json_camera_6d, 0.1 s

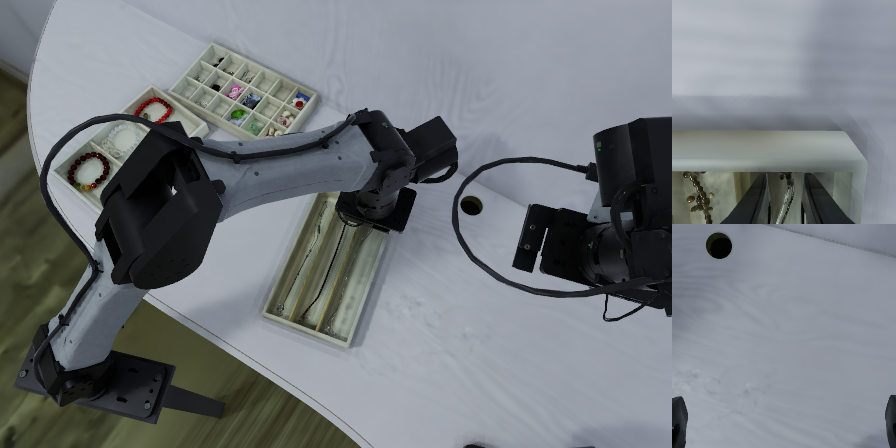R 263 36 553, 12 8 99, 95 27 -13, 98. L 59 -9 783, 4 28 96, 93 33 -13, 18. Camera 736, 0 -40 -92
{"right": {"position": [0.263, 0.036, 0.553], "rotation": [0.282, -0.958, 0.042, 0.952, 0.274, -0.133], "gripper": 0.098}, "left": {"position": [0.059, -0.009, 0.783], "rotation": [0.353, -0.902, 0.249, 0.935, 0.329, -0.133], "gripper": 0.018}}

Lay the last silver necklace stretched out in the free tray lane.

{"right": {"position": [0.263, 0.036, 0.553], "rotation": [0.282, -0.959, 0.041, 0.953, 0.274, -0.131], "gripper": 0.098}, "left": {"position": [0.058, -0.022, 0.749], "rotation": [0.352, -0.908, 0.229, 0.935, 0.328, -0.134], "gripper": 0.017}}
